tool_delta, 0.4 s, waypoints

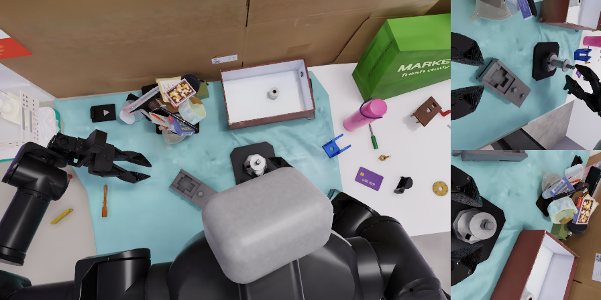R 111 998 108, -44 71 54, 77 -1 64, 58. L -234 983 94, 78 60 -17, -1 -27 -96, 29. Camera 1116, 0 99 16, 100 0 0

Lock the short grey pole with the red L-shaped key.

R498501486500499500501 L446499458510471492499
